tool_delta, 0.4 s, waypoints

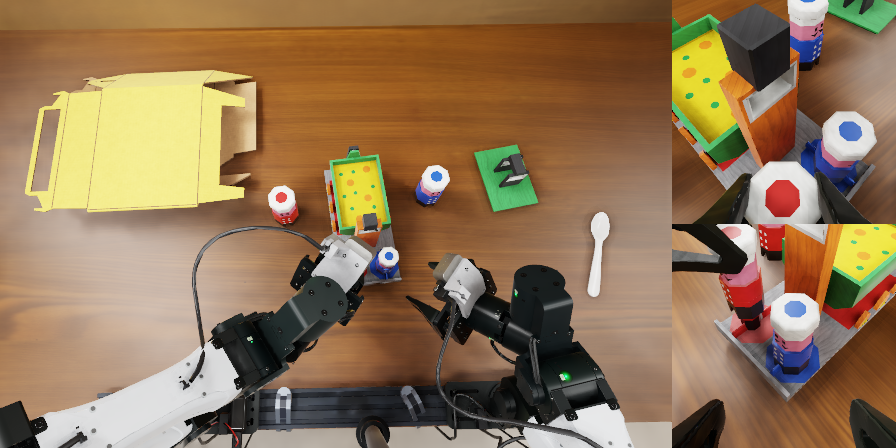R 142 689 124, -68 54 50, 59 0 80, 64. L 28 670 159, 50 54 68, 80 3 -60, 31. Camera 791, 0 95 31, 100 0 0

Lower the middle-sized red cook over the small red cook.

R500500500500500500501 L496501502500499499489
